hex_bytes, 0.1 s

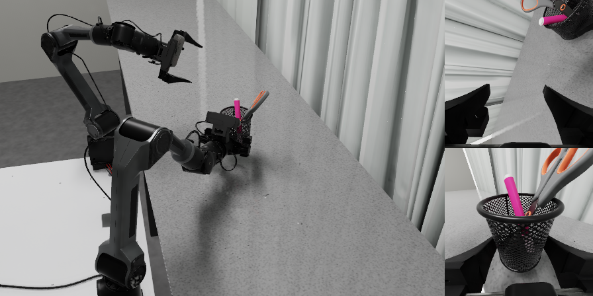R 32 727 1172, 40 23 88, 91 2 -42, 83. L -93 568 1324, 82 48 33, -35 86 -37, 99. Camera 808, 0 55 84, 100 0 0

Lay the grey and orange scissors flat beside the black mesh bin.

7D97C77587E07FD80593F86E84782679F7EC780001
